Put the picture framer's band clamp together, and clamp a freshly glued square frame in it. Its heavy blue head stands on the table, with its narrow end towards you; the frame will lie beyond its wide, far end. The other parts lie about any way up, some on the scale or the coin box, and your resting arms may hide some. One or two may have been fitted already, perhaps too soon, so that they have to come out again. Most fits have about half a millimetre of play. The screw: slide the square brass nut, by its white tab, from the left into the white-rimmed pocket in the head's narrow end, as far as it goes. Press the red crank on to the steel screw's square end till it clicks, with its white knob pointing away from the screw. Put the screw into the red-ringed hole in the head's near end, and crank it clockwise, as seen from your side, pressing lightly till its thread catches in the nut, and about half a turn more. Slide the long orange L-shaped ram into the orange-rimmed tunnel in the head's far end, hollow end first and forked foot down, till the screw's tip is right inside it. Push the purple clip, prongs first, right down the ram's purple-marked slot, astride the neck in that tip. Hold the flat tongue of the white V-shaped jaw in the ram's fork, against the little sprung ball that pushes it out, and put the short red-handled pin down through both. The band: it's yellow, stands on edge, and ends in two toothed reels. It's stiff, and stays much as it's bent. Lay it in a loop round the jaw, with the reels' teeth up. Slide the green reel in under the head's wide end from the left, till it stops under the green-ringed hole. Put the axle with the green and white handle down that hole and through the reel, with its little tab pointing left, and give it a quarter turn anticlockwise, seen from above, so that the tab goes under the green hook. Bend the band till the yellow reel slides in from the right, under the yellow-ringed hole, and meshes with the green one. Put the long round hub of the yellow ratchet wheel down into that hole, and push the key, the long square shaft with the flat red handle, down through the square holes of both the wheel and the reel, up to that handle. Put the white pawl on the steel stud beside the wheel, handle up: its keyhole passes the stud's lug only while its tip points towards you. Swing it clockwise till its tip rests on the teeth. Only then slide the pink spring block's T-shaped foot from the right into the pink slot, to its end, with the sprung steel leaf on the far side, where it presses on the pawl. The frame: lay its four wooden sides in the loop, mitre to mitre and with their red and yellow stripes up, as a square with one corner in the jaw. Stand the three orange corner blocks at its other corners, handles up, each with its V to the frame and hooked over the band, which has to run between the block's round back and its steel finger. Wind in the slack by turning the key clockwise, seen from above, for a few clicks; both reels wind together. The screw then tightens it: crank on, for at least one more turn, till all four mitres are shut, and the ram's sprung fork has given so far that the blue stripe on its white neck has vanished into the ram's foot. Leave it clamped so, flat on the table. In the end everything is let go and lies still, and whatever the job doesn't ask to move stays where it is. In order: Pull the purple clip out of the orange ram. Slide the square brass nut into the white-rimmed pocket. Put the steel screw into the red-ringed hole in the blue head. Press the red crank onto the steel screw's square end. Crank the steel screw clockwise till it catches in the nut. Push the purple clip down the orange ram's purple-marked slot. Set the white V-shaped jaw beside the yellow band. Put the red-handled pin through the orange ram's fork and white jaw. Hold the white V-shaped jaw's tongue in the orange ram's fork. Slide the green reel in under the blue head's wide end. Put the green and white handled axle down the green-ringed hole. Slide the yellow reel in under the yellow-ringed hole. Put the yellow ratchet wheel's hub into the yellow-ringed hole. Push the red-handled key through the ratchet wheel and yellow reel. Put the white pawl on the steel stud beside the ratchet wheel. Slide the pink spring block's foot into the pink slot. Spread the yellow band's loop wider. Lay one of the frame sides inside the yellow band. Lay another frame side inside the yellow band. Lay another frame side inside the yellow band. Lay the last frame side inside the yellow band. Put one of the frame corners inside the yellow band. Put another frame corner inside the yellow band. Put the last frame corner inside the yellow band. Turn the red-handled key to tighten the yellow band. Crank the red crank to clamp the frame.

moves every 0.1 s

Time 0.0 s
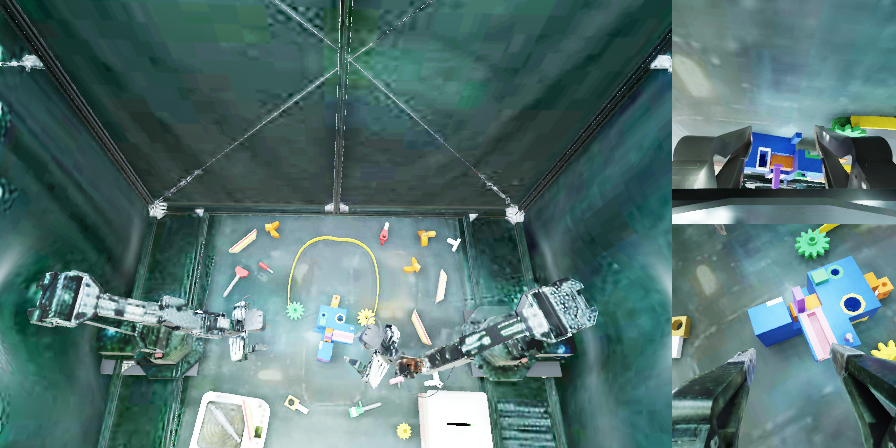C564 R517779298428563530547512587053 L460795308569572500494506600052

R500489500 L501489502
R500479500 L502477504501499500500
R499467500 L504466502
R496459499498501503500 L504462499
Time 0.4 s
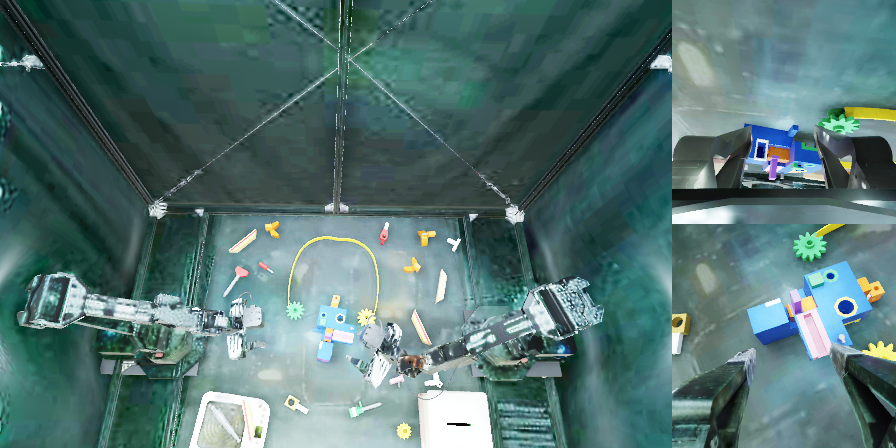C564 R518774298430565530546509588053 L459789309568573501492507599052

R496458506500503502500 L503463497501502500500
R497459514502506500500 L502463495501504502500
R501463524505509496500 L498466495500503506500
R505467531506510492500 L495468495500503508500
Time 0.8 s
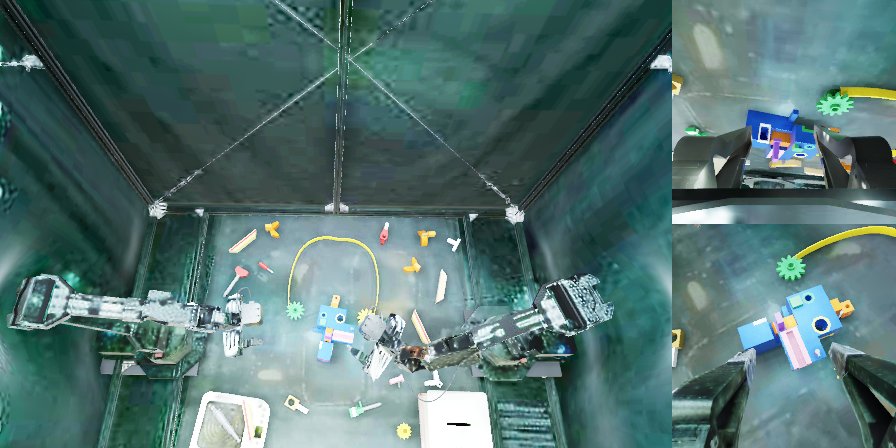C564 R518764303434566536550503586053 L458780309564576501493505600052

R504476524504508494500 L497475495500503506500
R508478523503508492500 L493475495500503508500
R512478524503507488500 L489471495501503511500
R518477524502506484500 L483467495501504513500
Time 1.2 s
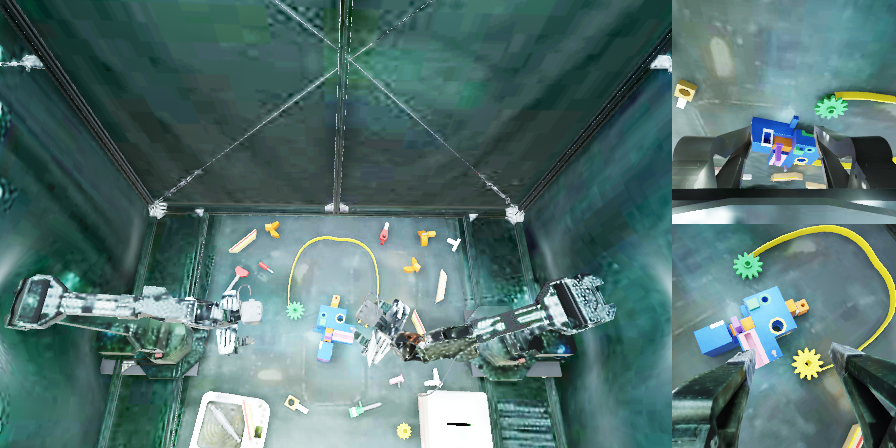C564 R522759312448572546557488582053 L454774308554584500494504600052

R520478523500506483500 L479466496501504514500
R521479516498504483500 L475465497501504514500
R521480511496503483500 L473464497502504514500
R514484506496502490500 L482473497501503509500
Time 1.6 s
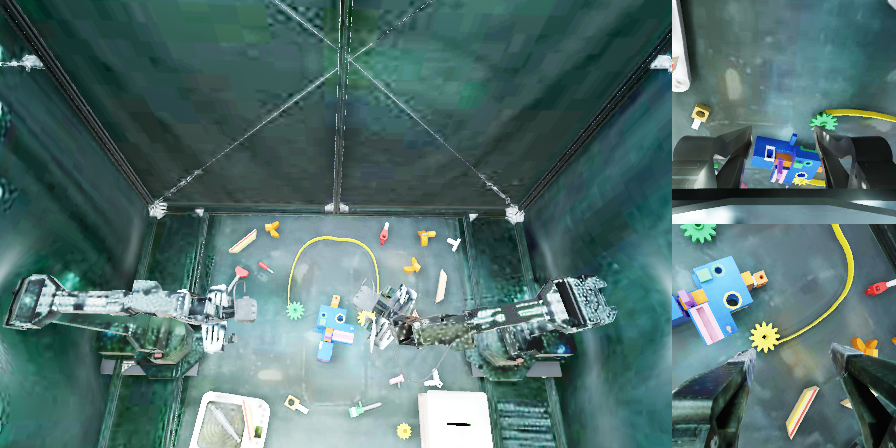C564 R530755319470582548555474579053 L445764308536593500495502600052

R512484503495500492500 L481473497501503508500
R514484500494498490500 L477470498501503509500
R512484500495499491500 L479473498501503508500
R512484499494498492500 L477472499501503508500
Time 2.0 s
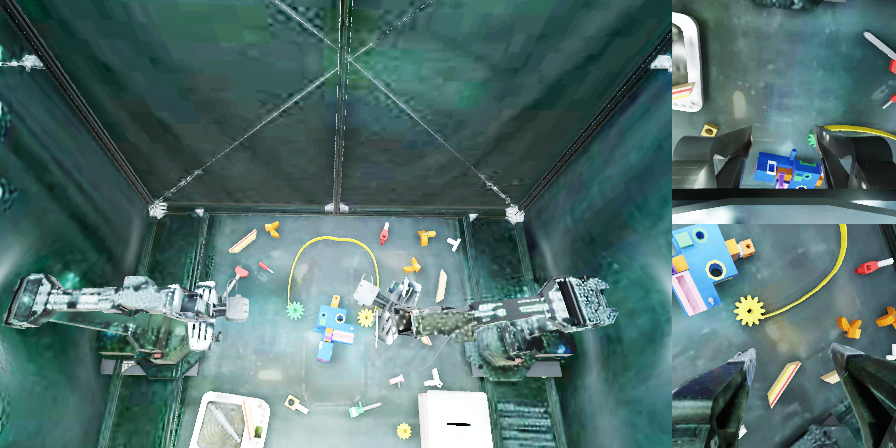C564 R537752320483589543548470582053 L436755308523597500497501600052

R512484497493496491500 L473471500501503509500
R512484497493497492500 L474471500501503509500
R513482495491495492500 L474472499501503508500
R515480493489493490500 L473472499501503508500
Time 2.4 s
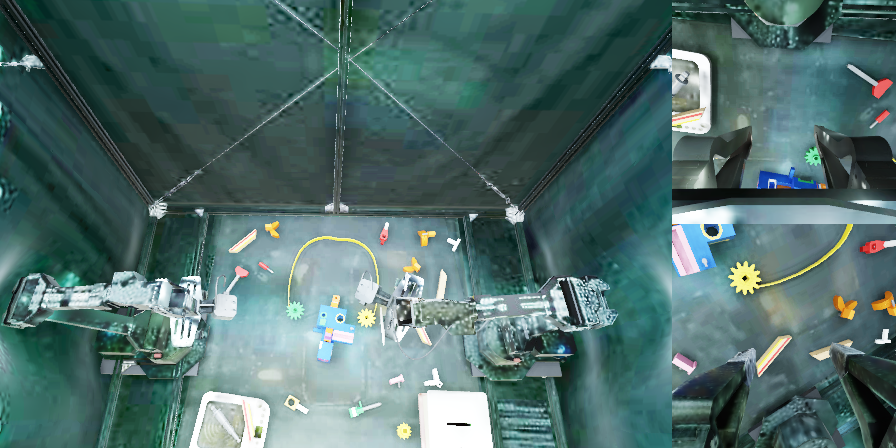C564 R542749319495594533538471588053 L426747308511599501498500600052

R517478492488491490500 L482479499501502505500
R517477490487490490500 L492488500
R516475489486489491500 L499494499
R515476488486490493500 L501495499
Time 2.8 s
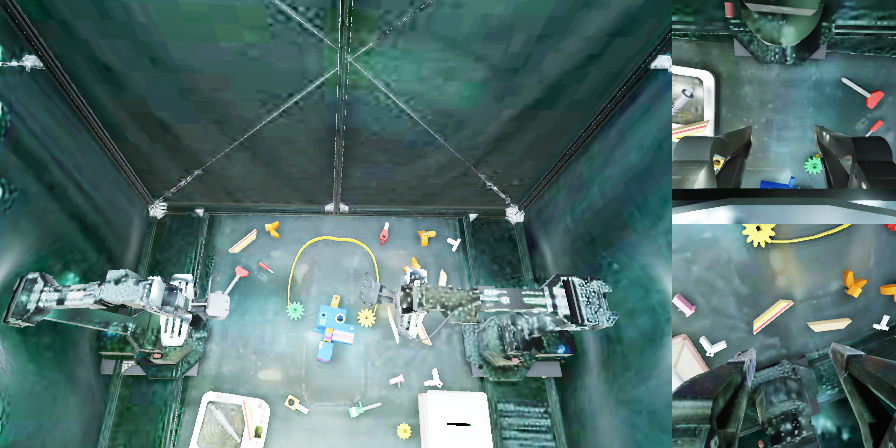C564 R548744317505598520523479595053 L422744308507600501499499600052

R509482491490493497500 L502495499
R507483492492494498500 L502495499
R506484493493493499500 L502495499
R506484493493494499500 L502495499
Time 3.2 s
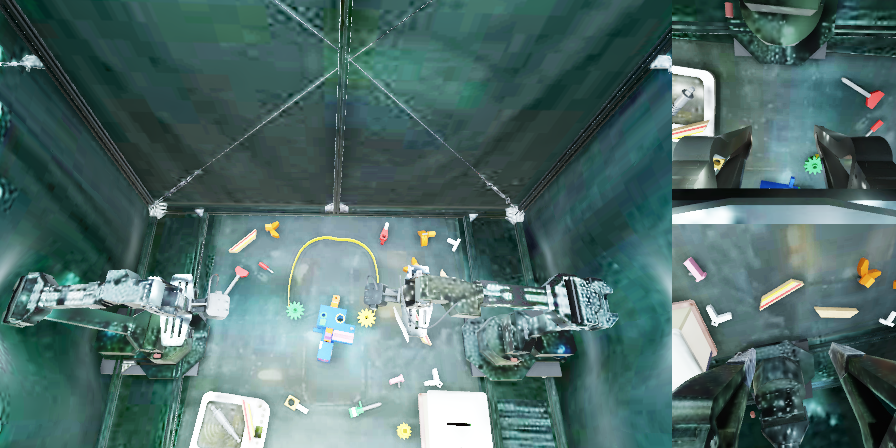C564 R552740314511599510512489599053 L422744308506600501499499600052

R504485494493495500500 L502495499
R502488496496497501500 L502495499
R502489496496497501500 L501497499
R502489495496496501500 L501498499
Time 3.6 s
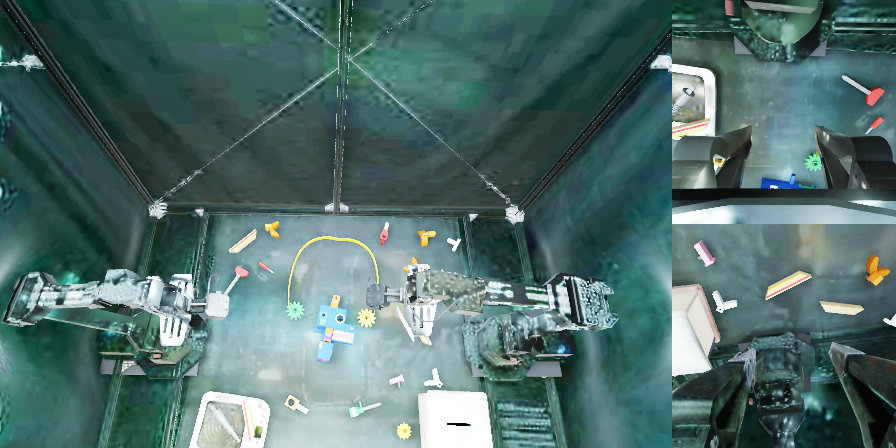C564 R553738313513599505507494600053 L422743308508600501500499600052

R503488495495495501500
R503488495495495501500
R502489497496497502500
R500491498498499502500
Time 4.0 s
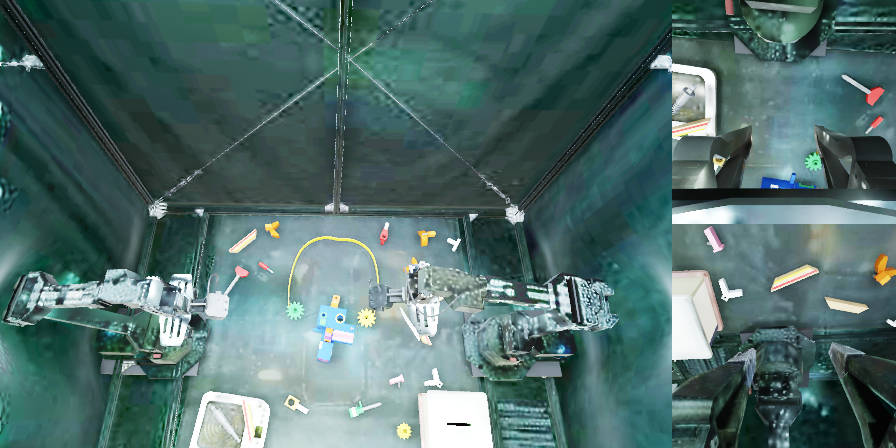C564 R555736311515599500501500600053 L423743308508600501500499600052

R499493499
R498494499
R498495499
R498495498
R498494498
R498494499
R498495499
R498495498
R498495498
R498495499
R498495499
R498495498
R489497498500500508500
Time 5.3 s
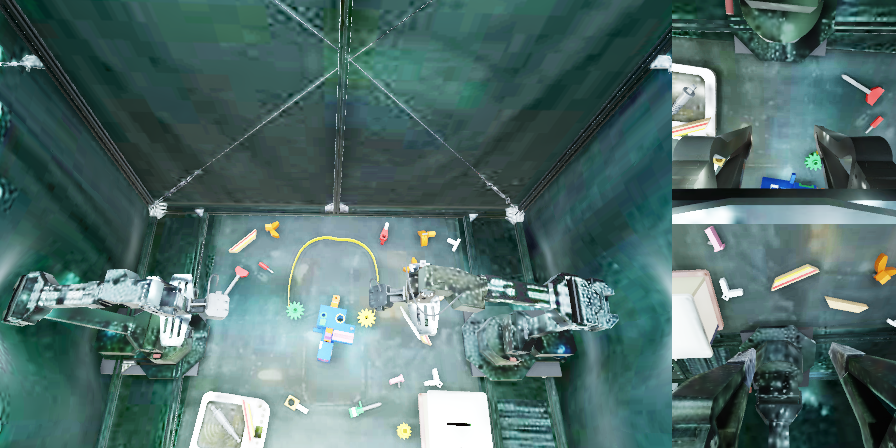C564 R555735311514599500502500600053 L423743308508600501500499600052

R480499499500500513500
R471500499500499517500
R467500498500499520500
R465499498499500521500
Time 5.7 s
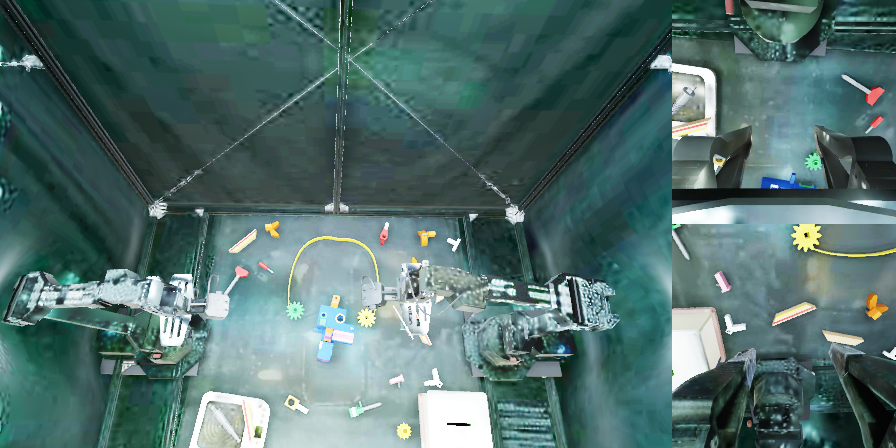C564 R545736312495600501501499600053 L423743308508600501500499600052

R467497498499500521500
R477496498499500515500
R481495498500500513500
R482494499500500512500
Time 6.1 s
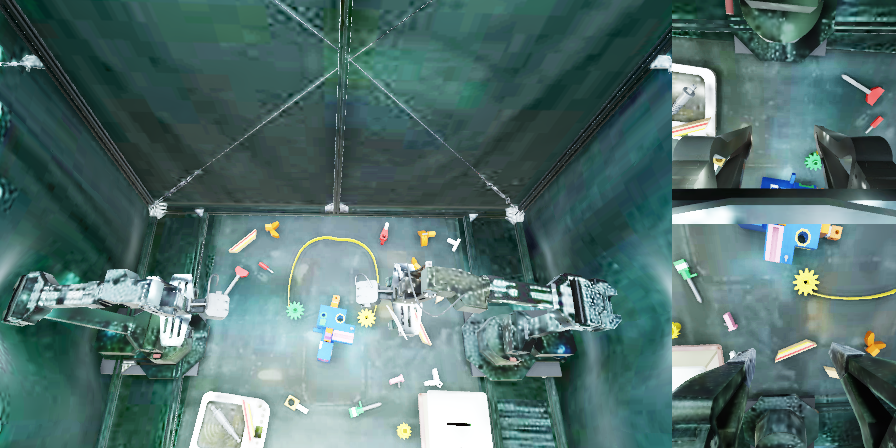C564 R536736312478598501501499600053 L423743308508600501500499600052

R483493499500500511500
R486493498499500510500
R490494498499500507500
R492494498499500507500
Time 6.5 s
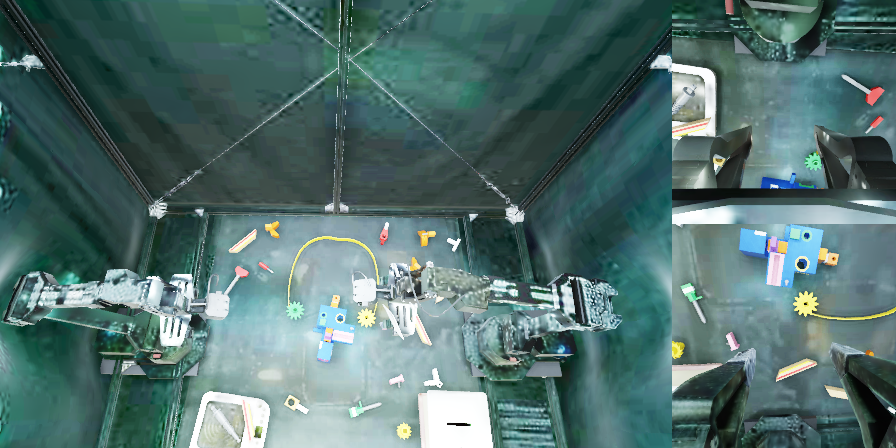C564 R532735312471596501501499600053 L423743308508600501500499600052

R492493499500500507500
R491493499500500507500
R491493499500500507500
R491493499500500507500
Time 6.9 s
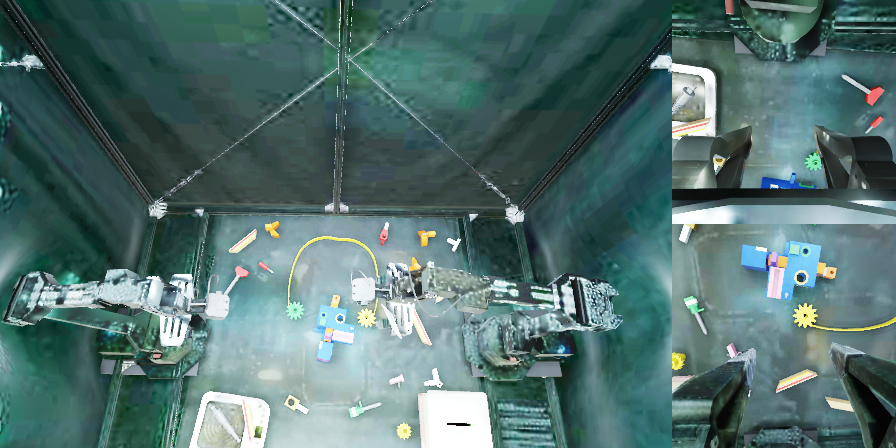C564 R529735312465594501502499600053 L423743308508600501500499600052

R494494498500500505500
R497495498499500503500
R499495499
R499495499
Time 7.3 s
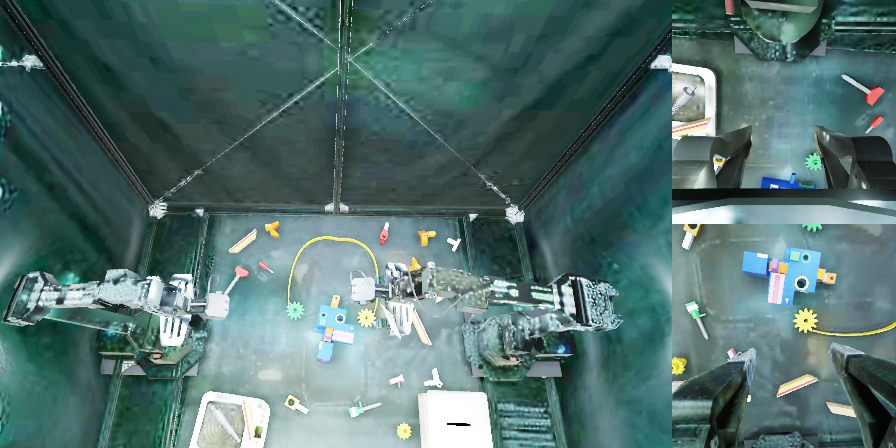C564 R528734312463593501502500600053 L423743308508600501500499600052

R499495499
R499495498
R499495498
R499495498
R499495498
R499495498
R499495499
R499496500
R499497499
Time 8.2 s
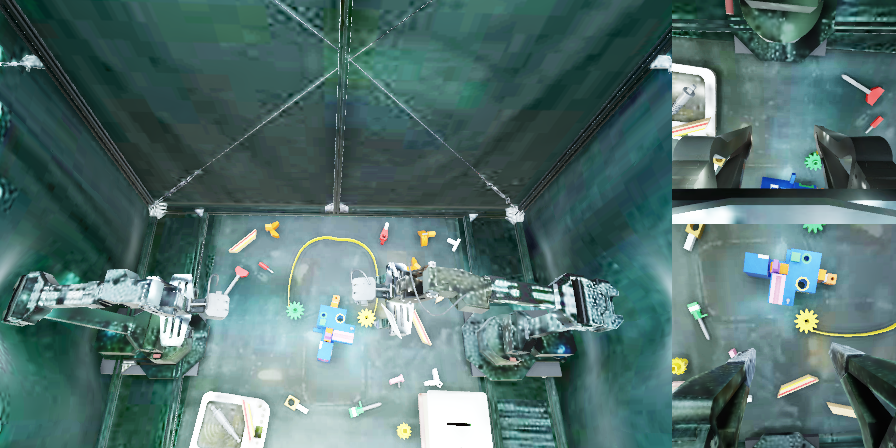C564 R529734312463593501502500600053 L423743308508600501500499600052

R499497499
R499497499
R499497500
R499497500
R499497500
R499497499
R499497499
R499497499
R499497500
R484498500500500507500
R468499501501500512500
R470501500500499510500
R467503499500499510500
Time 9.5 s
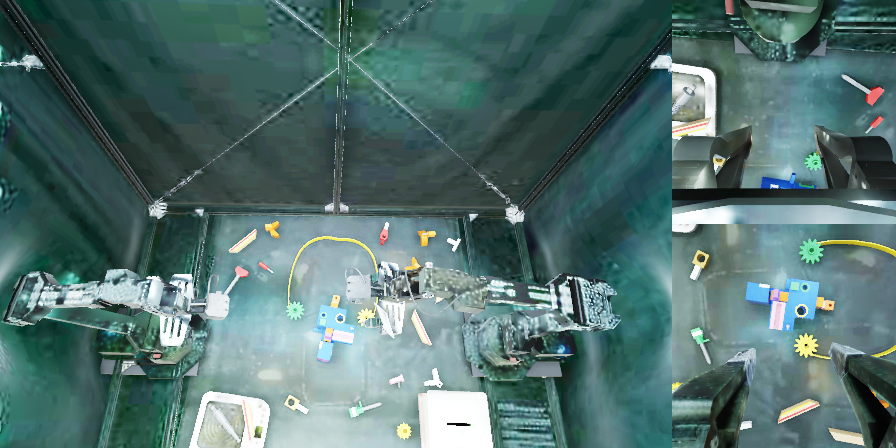C564 R521733312452588501502500600053 L423743308508600501500499600052

R461502499500499512500
R457501499500499514500
R458500498500499514500
R462500498501499513500
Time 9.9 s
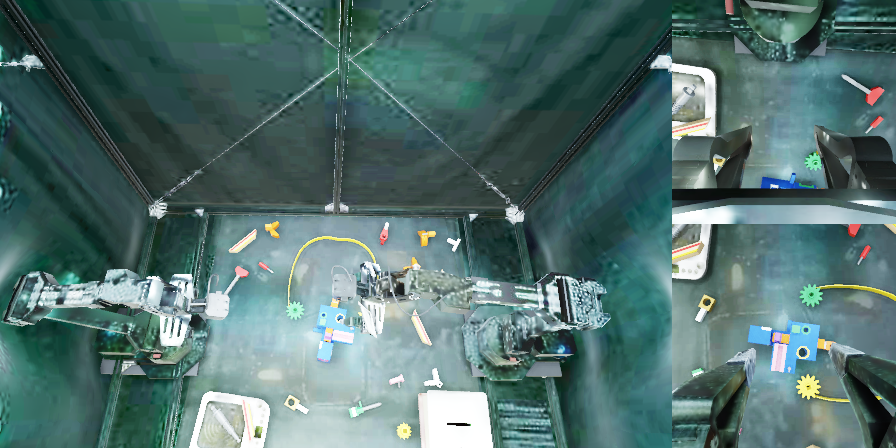C564 R509733313440580501502500600053 L423743308508600501500499600052

R467499497501499511500
R473499497500499509500
R481499496500499506500
R484499496500499505500
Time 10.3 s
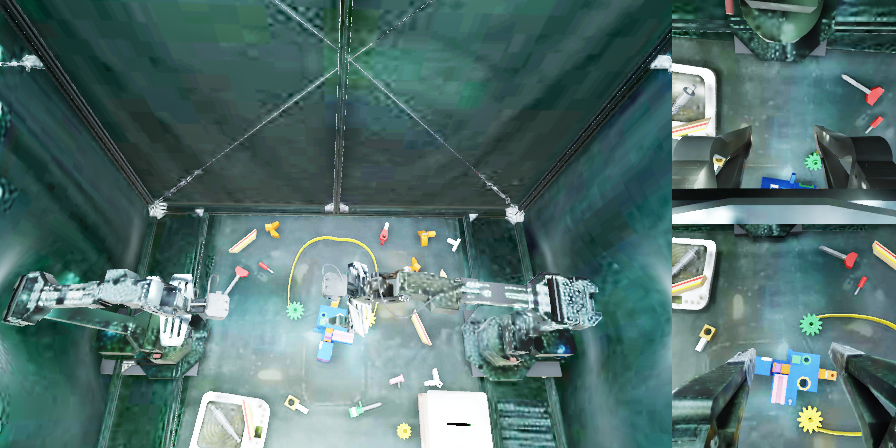C564 R500733314431572502503500600053 L423743308508600501500499600052

R486499496500499505500
R487499495500499505500
R488499495500499505500
R488500495501499504500
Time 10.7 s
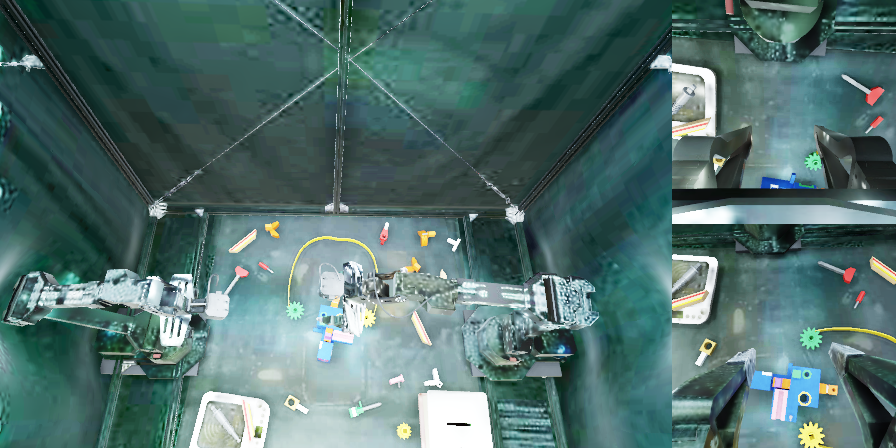C564 R496732314427568502503500600053 L423743308508600501500499600052

R489501495500499503500
R489501495500499503500
R491500496
R494499495
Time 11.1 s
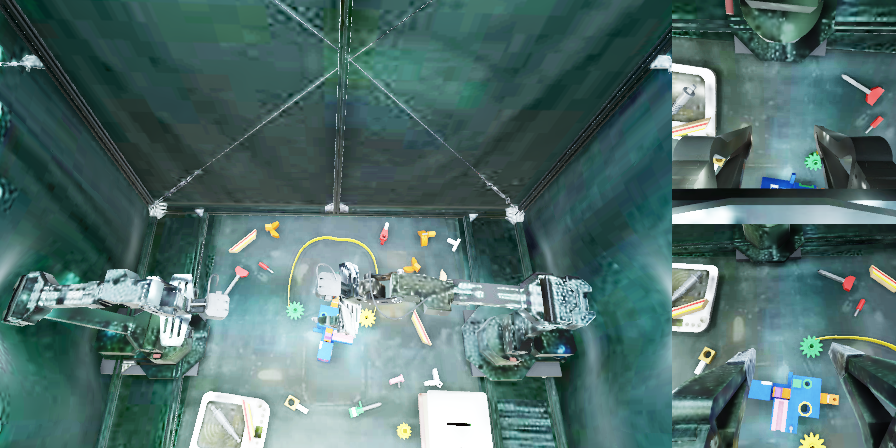C564 R494732314425566503503500600053 L423743308508600501500499600052

R496499495
R497500495
R497499495
R497500495
R498500495
R498500495
R498500495
R498500495
R498500495
R498500495
R498500495
R498500496
R498500498
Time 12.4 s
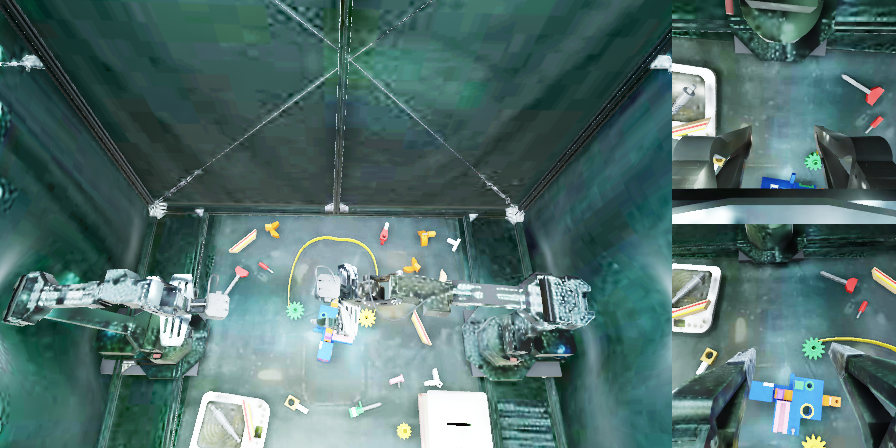C564 R493732313425566502502500600053 L423743308508600501500499600052

hold
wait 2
R500510501502496496494
R500521502504492493494
R501531504504488489493
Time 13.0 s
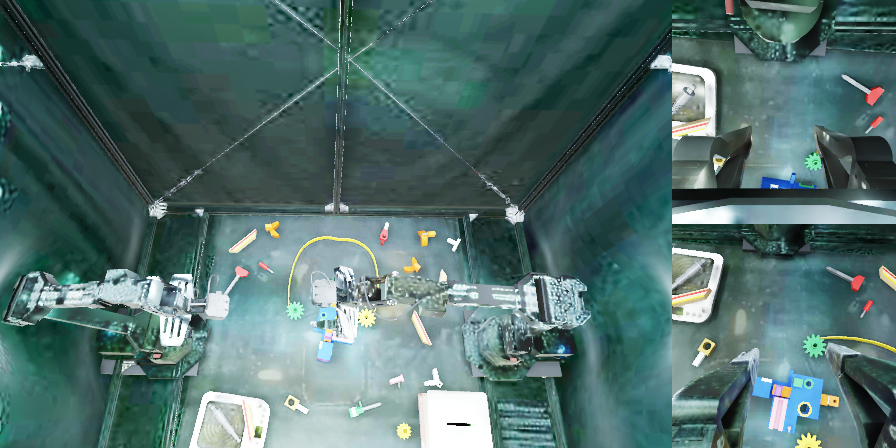C564 R492736311428570498494496600047 L423743308508600501500499600052

R502535506504487488500
R503536508503487487495
R504535508503486488500
R505534506501484489500
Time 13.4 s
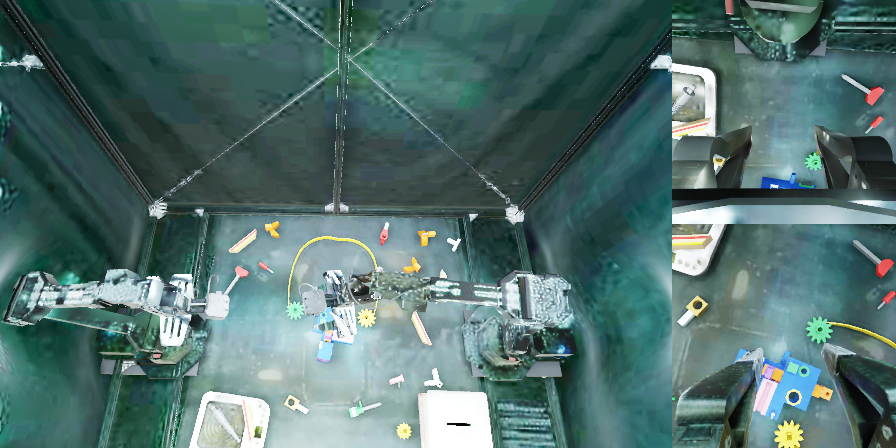C564 R493748312439579491477493597041 L423743308508600501500499600052

R506534505500484489500
R506531504498484491500
R507530503498483492500
R507528503496482493494
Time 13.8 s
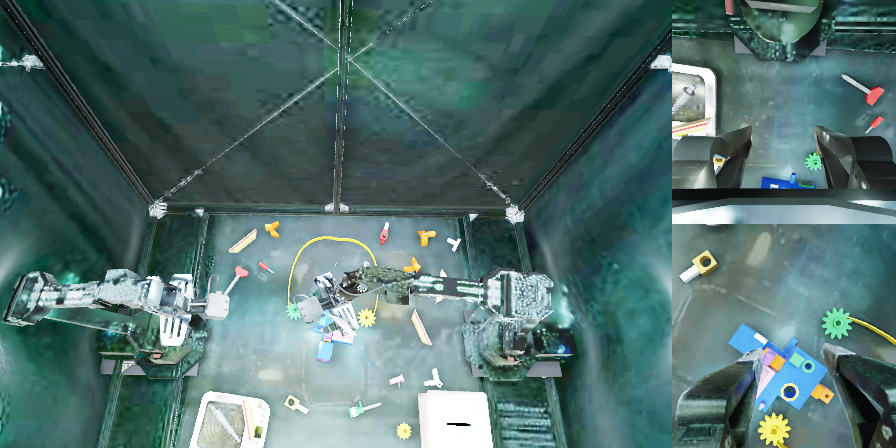C564 R494761312454586478452497587040 L423743308508600501500499600052

R507526503496482494494
R507523502494482495494
R507522501493482497500
R507521500492482498500
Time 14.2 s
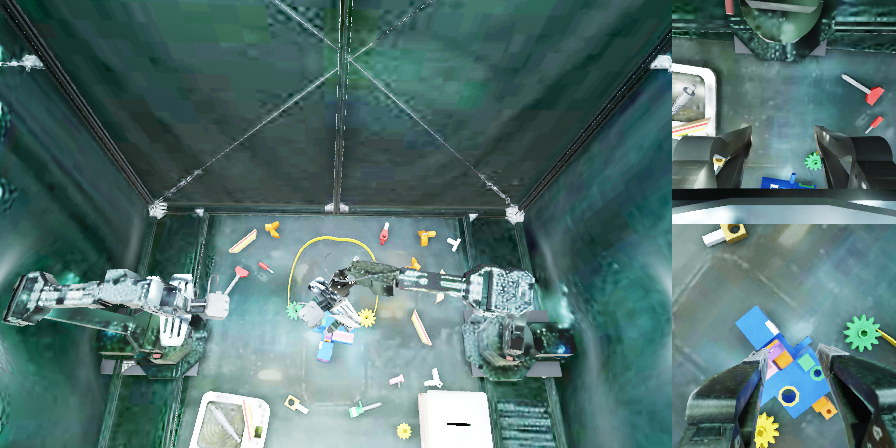C564 R496771311466586463431503573034 L423743308508600501500499600052

R507518500492483499500
R507516500491483501500
R507515500490483502500
R506513501489484503500
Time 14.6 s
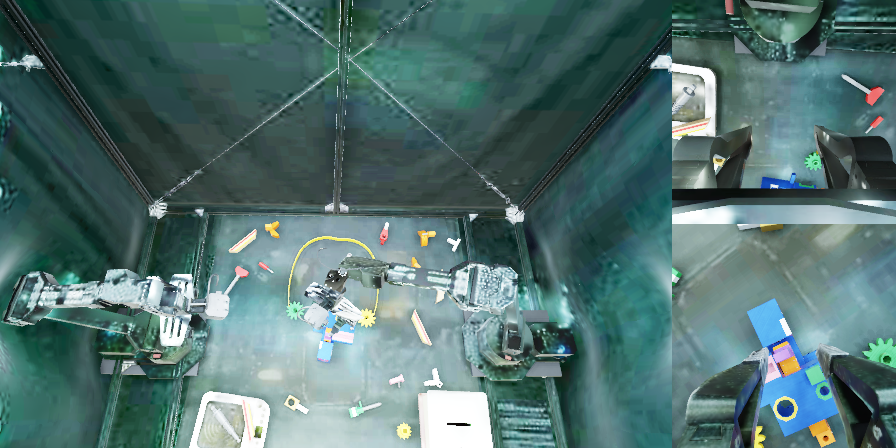C564 R498777310474583451418507556033 L423743308508600501500499600052

R506511501489485504500
R504505502492490504500
R504504502492491504500
R504503501491491505500
